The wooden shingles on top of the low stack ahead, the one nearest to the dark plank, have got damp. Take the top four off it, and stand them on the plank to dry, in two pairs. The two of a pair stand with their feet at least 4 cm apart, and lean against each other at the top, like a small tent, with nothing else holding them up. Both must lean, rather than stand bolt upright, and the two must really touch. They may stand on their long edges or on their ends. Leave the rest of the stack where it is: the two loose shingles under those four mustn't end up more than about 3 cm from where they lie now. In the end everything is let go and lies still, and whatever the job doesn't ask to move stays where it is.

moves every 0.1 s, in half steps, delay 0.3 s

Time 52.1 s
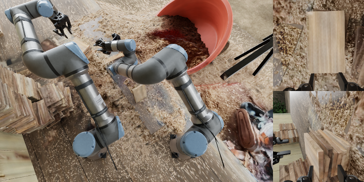C566 R419704434412538530534592482044 L370693452514599496445505417044

hold
hold
hold
hold
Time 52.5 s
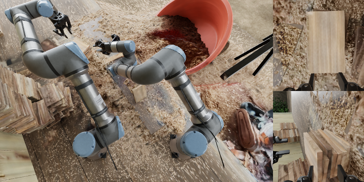C566 R418705434412537529534593483044 L370693452514599496445505417044

hold
L493512505505498507500
L489522509510498515500
L483530512514498522500
L480536514517498526500
L478538516519498528500
L478540516519498528500
L478540518519498528500
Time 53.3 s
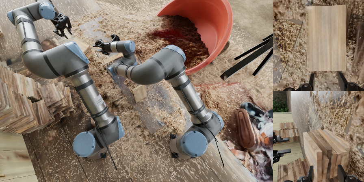C566 R418705434412537529534593483044 L368695453509600500445505416044

L478540518519500528500
L478540518519500528500
L485542512516500522500
L493544507510500515500
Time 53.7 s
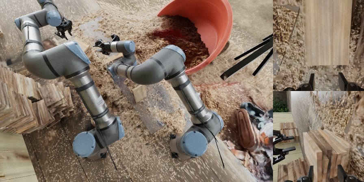C566 R418705434412537529534593483044 L366700455498600508445505416044

L500546502507500509500
L502540500
L513528493
L522518486
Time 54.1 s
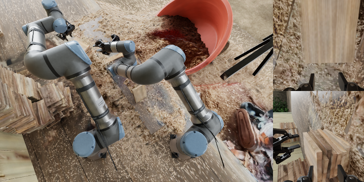C566 R418705434412537529534593483044 L363705456487598515445505417044

L532512479
L537504476
L541502472
L535500478
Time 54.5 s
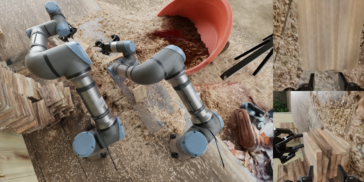C566 R418706434412537529534593483044 L365708456487598515445506417044

L537500476
L537500476
L539500474
L541500472
